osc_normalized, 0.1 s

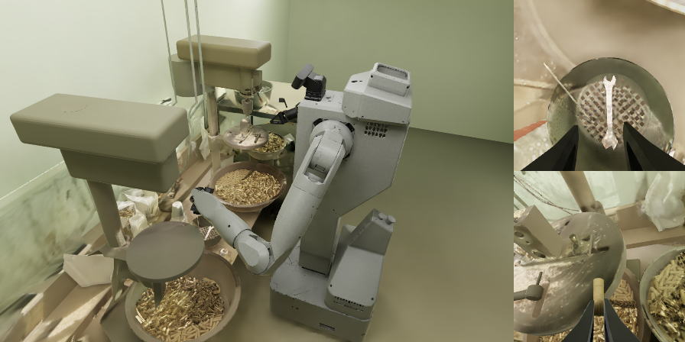R 387 -340 463, 86 29 -42, 13 -92 -37, 8. L 550 163 157, 18 -43 -89, -98 -15 -13, 38. Camera -145 1185 1240, 31 -76 -56, -93 -38 0

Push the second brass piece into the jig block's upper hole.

[-0.002, 0.050, 0.039, 0.022, -0.018, 0.000, 1.00, 0.000, 0.000, 0.000, 0.000, 0.000, 0.000, 0.16]
